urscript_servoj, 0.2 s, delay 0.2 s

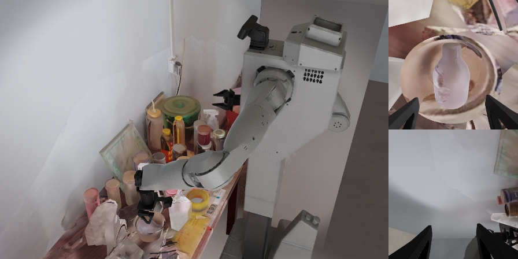R joints 48 -7 0 144 -110 -29 -5, 317 -106 371, 82 56 13, 0 23 -97, 48. L joints 53 85 -89 -102 -49 -45 41, 390 510 113, -5 -1 -100, -24 97 0, 71. Camera -231 1540 1373, 31 -77 -56, -93 -37 0
servoj([0.8331, -0.1162, 0.0021, 2.5161, -1.9156, -0.4992, -0.0866]) # right
rq_move(120) # right
servoj([0.9334, 1.4891, -1.5580, -1.7743, -0.8620, -0.7842, 0.7142]) # left
rq_move(53) # left

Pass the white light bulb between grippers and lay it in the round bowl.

servoj([0.9650, 1.5424, -1.5321, -1.8282, -0.7934, -0.8270, 0.7787]) # left
rq_move(54) # left
